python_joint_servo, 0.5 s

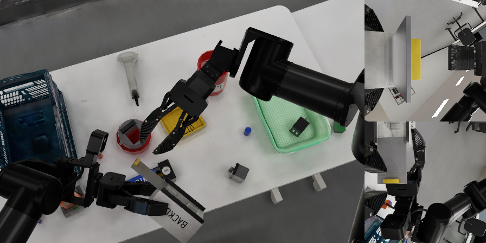R joints -77 -46 94 -79 -47 -29 71, 407 -50 331, -38 81 -46, 81 53 27, 27. L joints -43 33 -59 -86 62 52 -72, 285 -41 263, -53 -85 -2, -46 26 85, 72. Camera 129 -21 1166, 34 -12 -93, -34 -94 0
right.servo_j([-1.343, -0.797, 1.637, -1.376, -0.829, -0.510, 1.236])
right.gripper.move(0.027)
left.servo_j([-0.749, 0.576, -1.029, -1.494, 1.088, 0.907, -1.264])
left.gripper.move(0.072)

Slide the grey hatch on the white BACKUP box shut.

right.servo_j([-1.321, -0.762, 1.656, -1.424, -0.780, -0.479, 1.146])
left.gripper.move(0.031)
